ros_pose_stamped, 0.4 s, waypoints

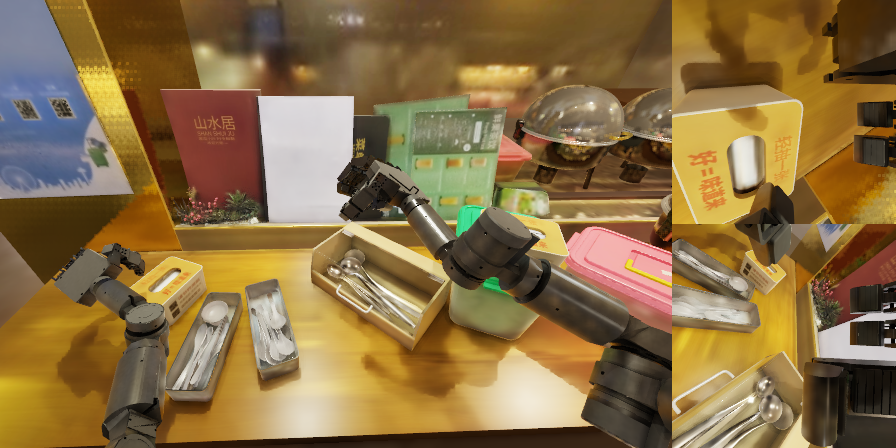R 604 -28 371, 8 73 -68, -99 15 4, 69, tips -60 -54 144, -78 -131 143, -55 -152 142, -6 -90 63. L 592 553 162, 60 -24 -77, 12 97 -21, 70, tips -58 72 136, -70 148 128, -49 176 130, -11 105 32. Base. Camera 53 -1 707, 81 0 -58, 1 -100 0
right_pose: {position: {x: 0.6038, y: -0.0284, z: 0.3711}, orientation: {x: -0.592, y: 0.699, z: 0.277, w: 0.290}}
right_gripper: {position: 0.0687}
right_thumb: {thumb_x: -0.0596, thumb_y: -0.0538, thumb_z: 0.1444}
right_index: {index_x: -0.0779, index_y: -0.1314, index_z: 0.1433}
right_middle: {middle_x: -0.0551, middle_y: -0.1523, middle_z: 0.1418}
right_ring: {ring_x: -0.0058, ring_y: -0.0897, ring_z: 0.0625}
left_pose: {position: {x: 0.5917, y: 0.5526, z: 0.1622}, orientation: {x: 0.022, y: 0.939, z: -0.119, w: 0.321}}
left_gripper: {position: 0.0695}
left_thumb: {thumb_x: -0.0579, thumb_y: 0.0725, thumb_z: 0.1357}
left_index: {index_x: -0.0704, index_y: 0.1482, index_z: 0.1283}
left_middle: {middle_x: -0.0493, middle_y: 0.1762, middle_z: 0.1300}
left_ring: {ring_x: -0.0111, ring_y: 0.1046, ring_z: 0.0320}
base: {forward: 0.0000, left: 0.0000, turn_left: 0.000}

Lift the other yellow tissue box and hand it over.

right_pose: {position: {x: 0.6047, y: 0.0040, z: 0.3690}, orientation: {x: -0.607, y: 0.690, z: 0.275, w: 0.283}}
right_gripper: {position: 0.0716}
right_thumb: {thumb_x: -0.0590, thumb_y: -0.0545, thumb_z: 0.1439}
right_index: {index_x: -0.0777, index_y: -0.1312, index_z: 0.1432}
right_middle: {middle_x: -0.0550, middle_y: -0.1520, middle_z: 0.1417}
right_ring: {ring_x: -0.0058, ring_y: -0.0895, ring_z: 0.0619}
left_pose: {position: {x: 0.5916, y: 0.5523, z: 0.1622}, orientation: {x: 0.022, y: 0.939, z: -0.119, w: 0.321}}
left_gripper: {position: 0.0717}
left_thumb: {thumb_x: -0.0576, thumb_y: 0.0731, thumb_z: 0.1353}
left_index: {index_x: -0.0700, index_y: 0.1474, index_z: 0.1281}
left_middle: {middle_x: -0.0490, middle_y: 0.1755, middle_z: 0.1300}
left_ring: {ring_x: -0.0110, ring_y: 0.1046, ring_z: 0.0322}
